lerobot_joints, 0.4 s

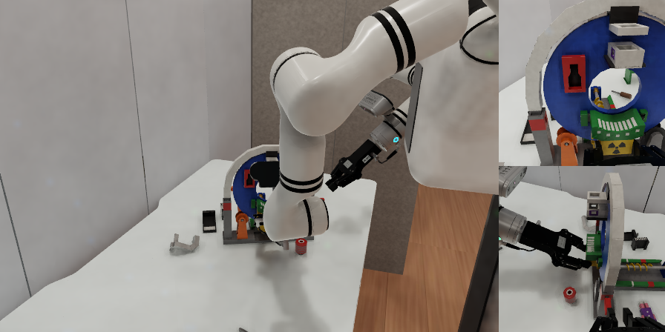R joints 29 92 -17 134 -39 -89 276, 218 -92 137, 62 33 -71, 45 -89 -2, 15. L joints -55 -93 24 -68 92 46 -354, 337 11 75, 36 -79 -50, -91 -42 -1, 40. Camera 117 763 515, 32 -88 -37, -94 -34 0
{"right_j1.pos": 29.0, "right_j2.pos": 91.7, "right_j3.pos": -16.8, "right_j4.pos": 133.8, "right_j5.pos": -38.8, "right_j6.pos": -89.4, "right_j7.pos": 276.0, "right_grip.pos": 24, "left_j1.pos": -55.0, "left_j2.pos": -93.2, "left_j3.pos": 23.9, "left_j4.pos": -68.3, "left_j5.pos": 91.9, "left_j6.pos": 46.0, "left_j7.pos": -354.0, "left_grip.pos": 64}

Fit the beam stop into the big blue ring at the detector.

{"right_j1.pos": 29.0, "right_j2.pos": 91.7, "right_j3.pos": -16.8, "right_j4.pos": 133.8, "right_j5.pos": -38.8, "right_j6.pos": -89.4, "right_j7.pos": 276.0, "right_grip.pos": 22, "left_j1.pos": -54.7, "left_j2.pos": -93.6, "left_j3.pos": 24.2, "left_j4.pos": -67.4, "left_j5.pos": 92.5, "left_j6.pos": 46.9, "left_j7.pos": -354.7, "left_grip.pos": 89}
